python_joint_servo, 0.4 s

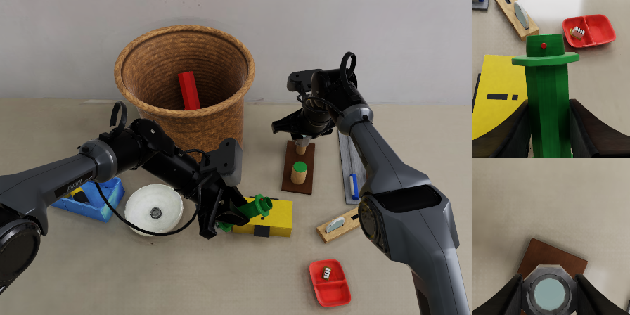R joints 16 152 -139 1 63 -1, 579 -164 68, 35 8 -93, 22 -97 0, 37. L joints -25 120 -86 -53 57 96, 346 -30 118, -9 -71 -70, -99 2 11, 26. Camera -15 -27 723, 63 1 -78, 2 -100 0
right.servo_j([0.277, 2.648, -2.434, 0.019, 1.097, -0.018])
right.gripper.move(0.037)
left.servo_j([-0.443, 2.096, -1.504, -0.922, 1.001, 1.667])
left.gripper.move(0.026)

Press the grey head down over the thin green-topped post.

right.servo_j([0.278, 2.651, -2.373, 0.021, 1.034, -0.020])
right.gripper.move(0.000)
left.gripper.move(0.000)
